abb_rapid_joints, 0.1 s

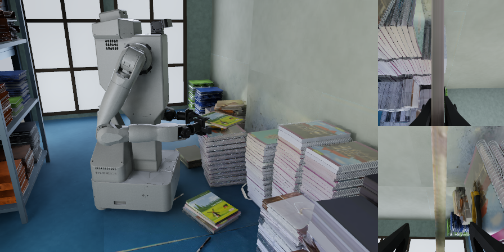R joints 26 -11 15 116 -90 -32 4, 395 12 555, 64 77 1, 1 0 -100, 65. L joints -48 1 -5 -124 84 9 16, 334 133 553, 97 -24 2, -2 0 100, 13. Camera 447 -1693 1159, -9 93 -34, 99 10 0
T_ROB_R: MoveAbsJ [26.2,-11.2,15.3,115.7,-90.4,-32.0,4.0], vmax, fine, tool0;
T_ROB_R: g_MoveTo 65.4;
T_ROB_L: MoveAbsJ [-48.4,0.9,-4.9,-124.4,84.2,9.0,15.5], vmax, fine, tool0;
T_ROB_L: g_MoveTo 12.9;

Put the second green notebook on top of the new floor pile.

T_ROB_R: MoveAbsJ [23.9,-9.5,16.7,114.0,-89.5,-31.3,2.6], vmax, fine, tool0;
T_ROB_R: g_MoveTo 65.5;
T_ROB_L: g_MoveTo 0.0;
